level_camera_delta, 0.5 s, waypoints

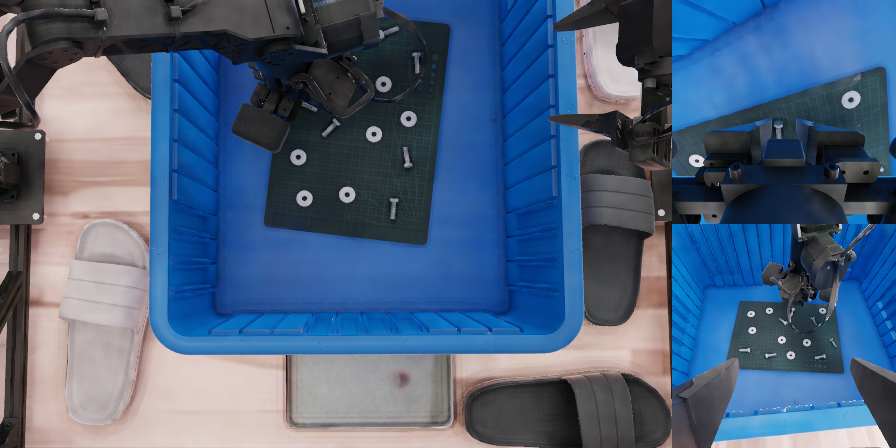R 193 570 171, -74 67 6, 7 -1 100, 80. L -74 819 228, 1 100 0, 42 -1 91, 26. Camera 861, -2 100 6, 100 2 0

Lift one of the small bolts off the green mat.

R502496499501500502500 L504510495500500500498
